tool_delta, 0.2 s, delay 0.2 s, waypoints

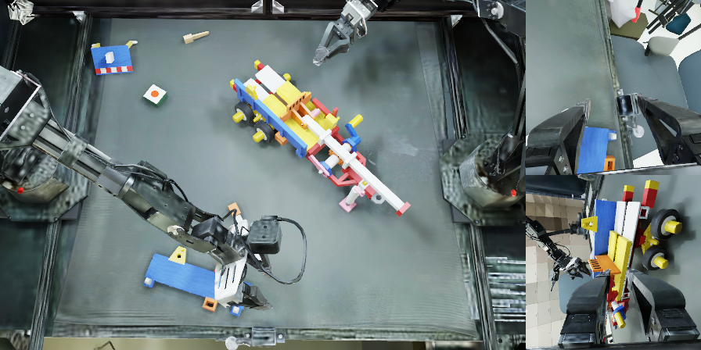R 117 861 583, -74 35 -58, 17 92 34, 19. L 11 887 120, 64 66 -39, -11 -43 -90, 59. Camera 993, 0 93 35, 100 0 0

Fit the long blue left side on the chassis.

R501500501500500500501 L452516466504465518501
